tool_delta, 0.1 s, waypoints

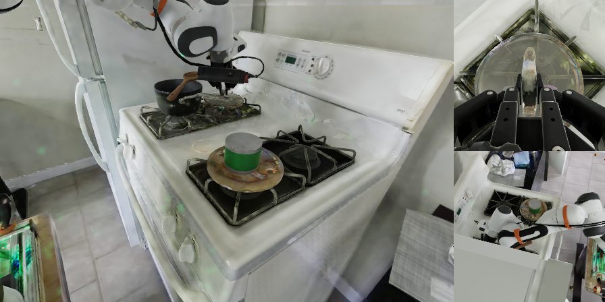R 0 271 867, 8 86 50, 99 0 -17, 20. Camera 354, 2 53 84, 100 -4 0

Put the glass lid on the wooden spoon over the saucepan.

R529529451500500500480
